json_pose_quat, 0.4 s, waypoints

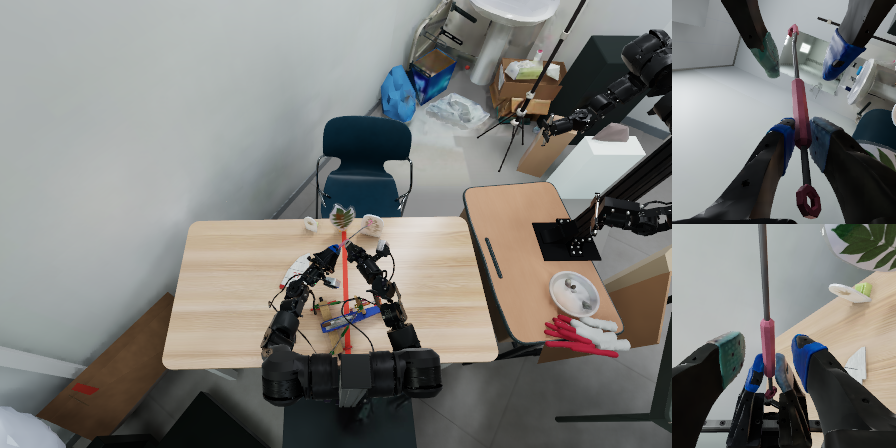R 421 -27 280, 86 46 -20, 4 -47 -88, 29. L 421 13 262, 61 -69 40, 5 -46 -88, 9. Camera -97 46 1329, 49 -3 -87, -4 -100 1
{"right": {"position": [0.421, -0.027, 0.280], "rotation": [0.456, -0.738, 0.240, -0.436], "gripper": 0.029}, "left": {"position": [0.421, 0.013, 0.262], "rotation": [0.186, -0.262, 0.483, -0.815], "gripper": 0.009}}

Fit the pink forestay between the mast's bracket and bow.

{"right": {"position": [0.429, -0.016, 0.276], "rotation": [0.463, -0.738, 0.239, -0.429], "gripper": 0.030}, "left": {"gripper": 0.000}}
